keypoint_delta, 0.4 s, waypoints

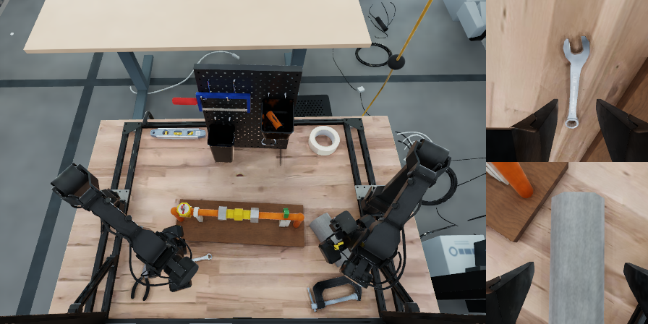R 277 929 196, -18 93 33, 87 -1 50, 79. L -213 968 134, 17 99 5, -25 -1 97, 32. Camera 1029, -3 89 45, 100 3 0

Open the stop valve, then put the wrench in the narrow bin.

R500557501498501500506499504 L499546500502501496500500505
